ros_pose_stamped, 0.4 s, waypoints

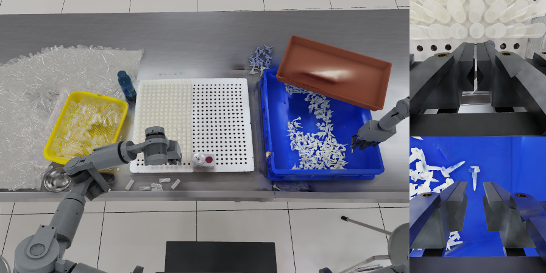R 522 -552 70, 6 -1 -100, -12 -99 0, 17. L 444 201 90, 11 -4 -99, 2 -100 4, 2. Camera 7 45 1271, 42 2 -91, 1 -100 -2
right_pose: {position: {x: 0.5220, y: -0.5519, z: 0.0696}, orientation: {x: 0.998, y: -0.062, z: 0.029, w: 0.002}}
right_gripper: {position: 0.0166}
left_pose: {position: {x: 0.4437, y: 0.2015, z: 0.0895}, orientation: {x: 0.998, y: 0.009, z: 0.054, w: 0.021}}
left_gripper: {position: 0.0022}

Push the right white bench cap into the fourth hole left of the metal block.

right_pose: {position: {x: 0.5221, y: -0.5518, z: 0.0697}, orientation: {x: 0.998, y: -0.062, z: 0.029, w: 0.002}}
right_gripper: {position: 0.0176}
left_pose: {position: {x: 0.4449, y: 0.2013, z: 0.0732}, orientation: {x: 0.998, y: 0.011, z: 0.052, w: 0.020}}
left_gripper: {position: 0.0000}
